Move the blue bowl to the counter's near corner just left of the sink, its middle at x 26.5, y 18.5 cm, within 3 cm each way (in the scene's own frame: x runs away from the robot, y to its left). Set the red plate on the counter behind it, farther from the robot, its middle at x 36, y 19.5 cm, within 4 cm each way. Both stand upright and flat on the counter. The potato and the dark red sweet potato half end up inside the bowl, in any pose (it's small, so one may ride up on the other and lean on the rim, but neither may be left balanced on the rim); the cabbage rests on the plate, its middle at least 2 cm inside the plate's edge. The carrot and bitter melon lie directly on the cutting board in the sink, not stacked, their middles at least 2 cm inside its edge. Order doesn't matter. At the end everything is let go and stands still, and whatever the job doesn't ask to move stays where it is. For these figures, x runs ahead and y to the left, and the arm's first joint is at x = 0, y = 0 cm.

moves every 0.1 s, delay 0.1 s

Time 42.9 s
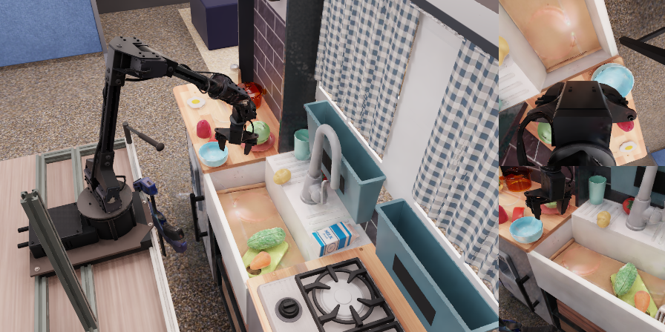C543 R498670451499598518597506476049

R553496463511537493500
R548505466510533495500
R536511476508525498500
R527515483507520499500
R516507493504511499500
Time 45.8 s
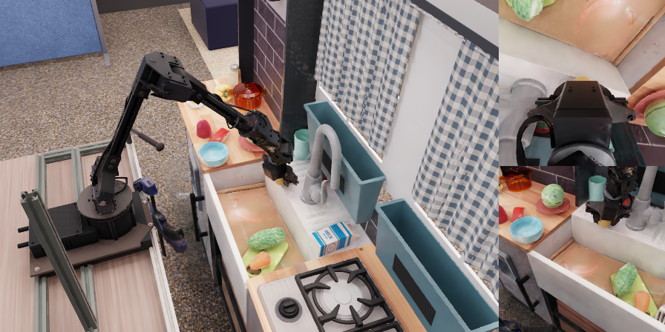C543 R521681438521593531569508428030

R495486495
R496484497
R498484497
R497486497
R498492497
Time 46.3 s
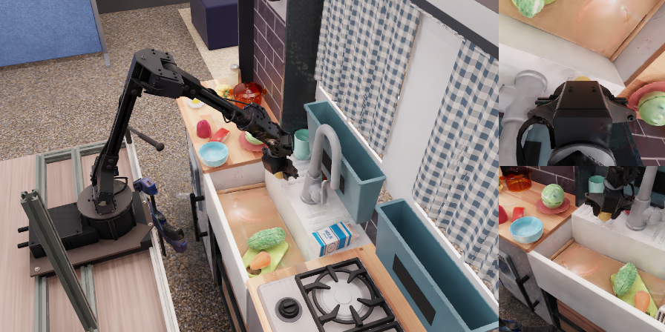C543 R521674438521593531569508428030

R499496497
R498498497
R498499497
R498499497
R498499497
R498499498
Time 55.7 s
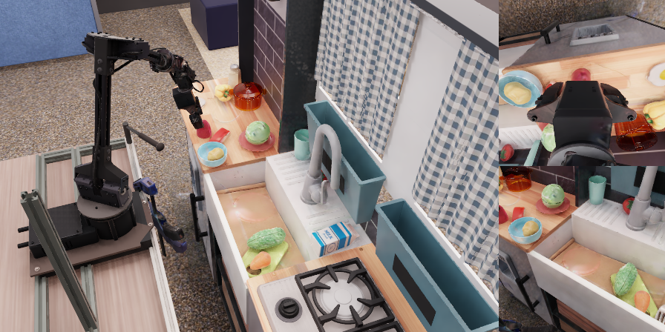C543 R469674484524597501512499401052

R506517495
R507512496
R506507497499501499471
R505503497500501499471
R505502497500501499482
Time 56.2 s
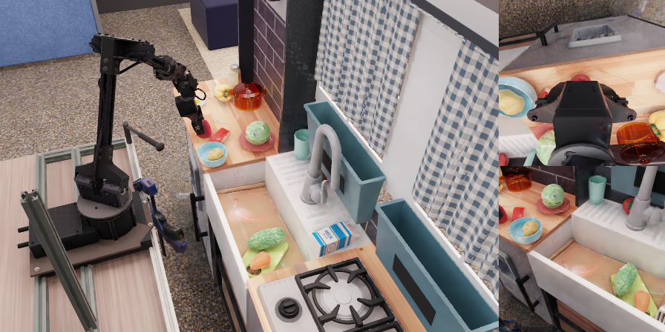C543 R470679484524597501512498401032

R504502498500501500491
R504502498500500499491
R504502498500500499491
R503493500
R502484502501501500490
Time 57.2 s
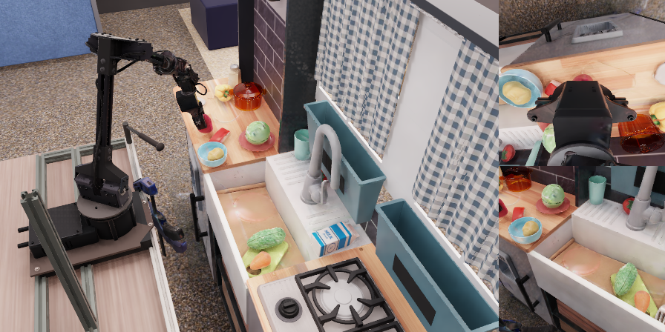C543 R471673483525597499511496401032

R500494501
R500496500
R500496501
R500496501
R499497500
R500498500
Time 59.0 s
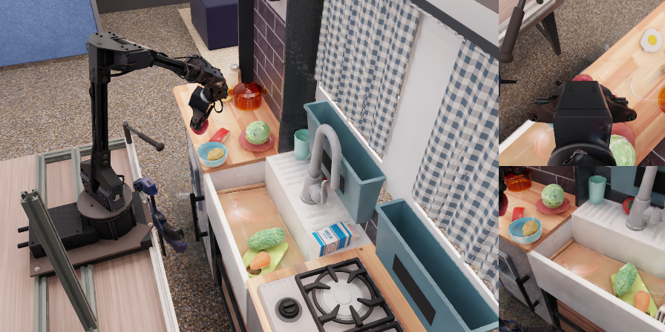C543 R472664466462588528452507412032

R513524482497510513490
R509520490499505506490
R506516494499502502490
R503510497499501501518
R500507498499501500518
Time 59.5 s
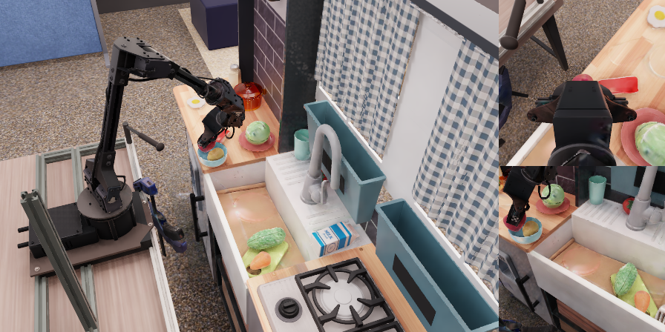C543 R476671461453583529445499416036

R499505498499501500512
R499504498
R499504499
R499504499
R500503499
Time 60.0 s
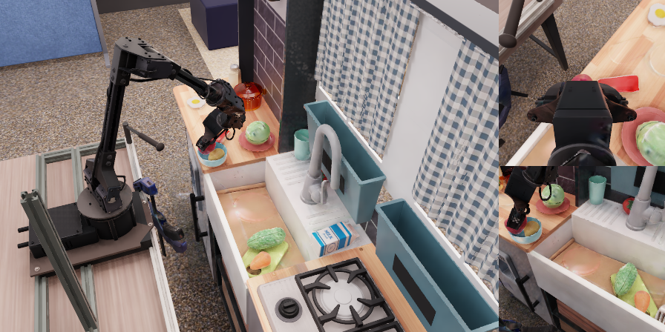C543 R476672461454584530445499417048

hold
hold
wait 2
R503491496
R507482493499499500500
R504477496
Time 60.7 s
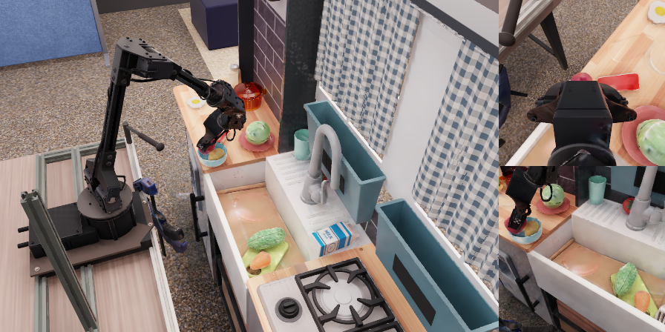C543 R476671459452583529445497417048

R499475501499499500500
R489468513
R478464523501499499500
R472467527502497499500
R469472527502496499500
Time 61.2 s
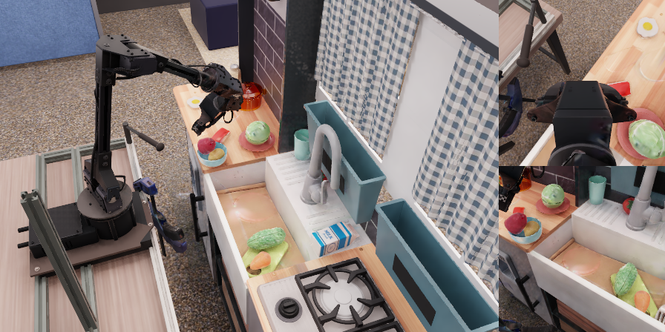C543 R472658465454584529443497418048

R474481524501497499500
R478488521502498499500
R486494513
R493496506
R497496502
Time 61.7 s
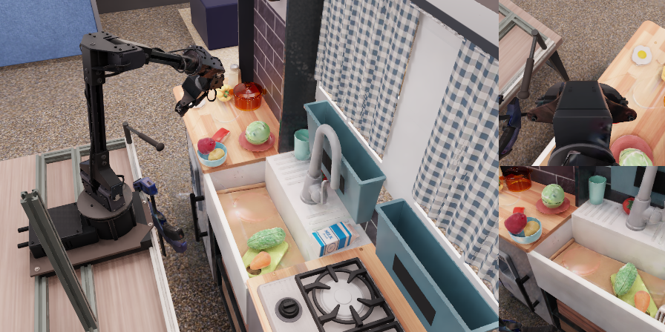C543 R465654472453583529444497417048

R498496502
R498496503
R498497502
R499498501
hold
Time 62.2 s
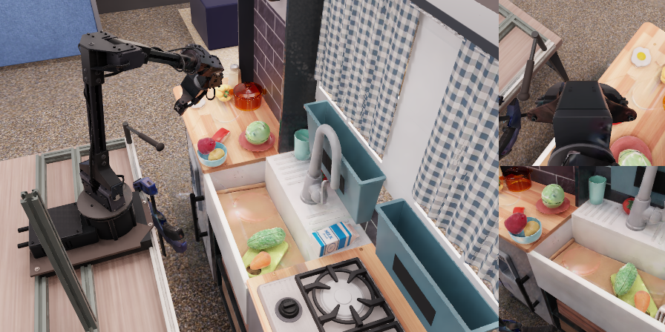C543 R464653472453583529444498417048

hold
hold
hold
hold
hold
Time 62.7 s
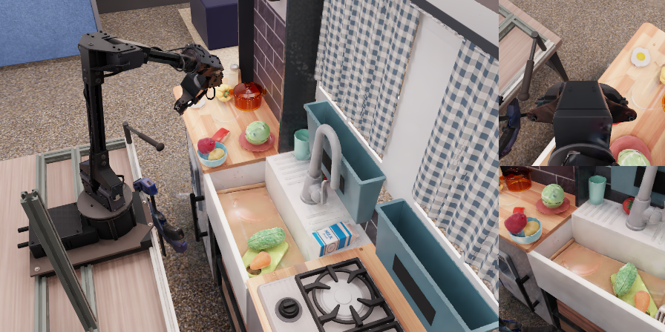C543 R464653472453583529444498417048

hold
hold
hold
hold
hold
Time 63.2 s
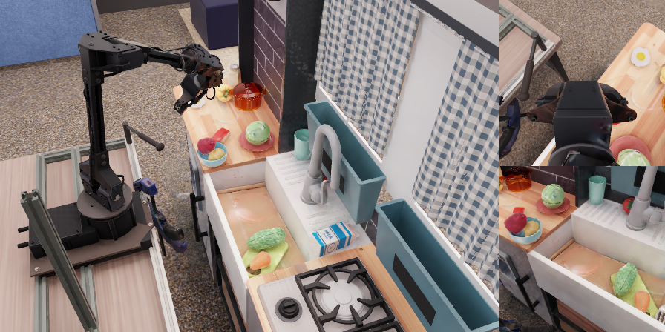C543 R464653472453583529444498417048

hold
hold
hold
hold
hold
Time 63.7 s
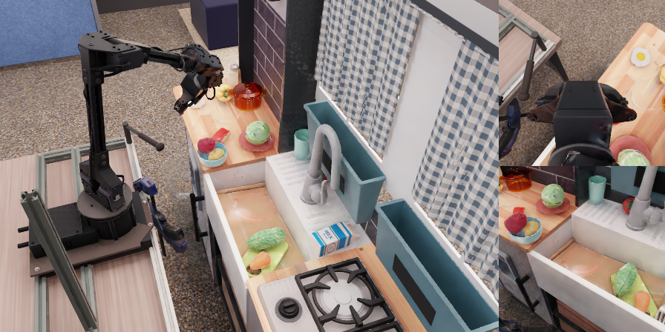C543 R464653472453583529444498417048

done
